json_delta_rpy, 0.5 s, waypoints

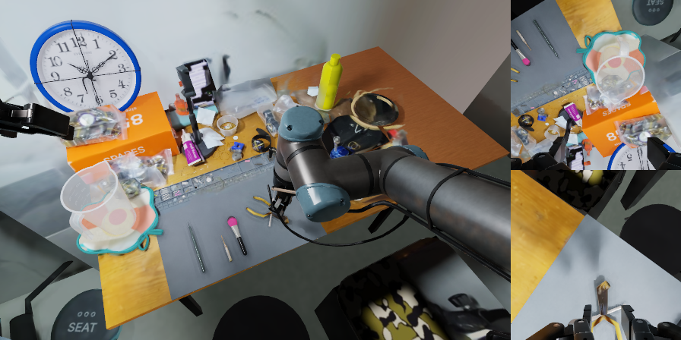R 434 -50 82, 2 4 -100, -87 49 0, 35. L 379 356 413, 47 -1 -88, 3 100 0, 88. Camera 73 5 752, 58 3 -82, 3 -100 -1

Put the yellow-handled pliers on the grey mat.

{"right": {"position": {"x": 3.4, "y": 1.5, "z": -70.0}, "rotation": {"roll": 0.0, "pitch": -0.2, "yaw": 0.0}}}
